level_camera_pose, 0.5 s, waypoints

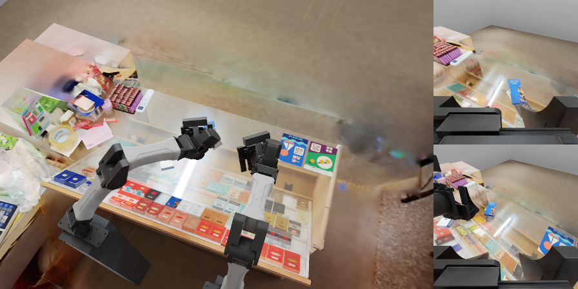R 126 1088 588, -27 59 76, 95 1 32, 72. L -77 1130 707, -3 50 86, 100 -6 6, 73. Camera 1223, 0 86 52, 100 0 0
R531772397473559576595501532072 L481782427497550586600494506073

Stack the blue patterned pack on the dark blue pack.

R531772397472559576594501534071 L494786445506534594600493497072
